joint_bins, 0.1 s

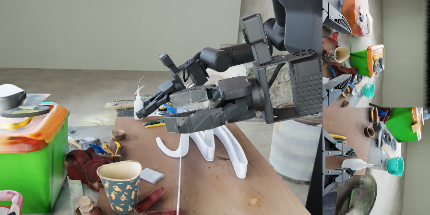R joints 28 -29 0 -116 -26 23 -1, 421 -277 44, 82 19 -54, 22 -97 0, 29. L joints 46 22 5 -146 19 19 6, 375 223 224, 96 -16 -25, -16 -99 0, 108. Camera 399 690 399, -6 -94 -33, -100 6 1

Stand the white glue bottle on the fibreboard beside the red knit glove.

132 119 123 121 125 130 138 44 131 133 130 127 129 127 120 232
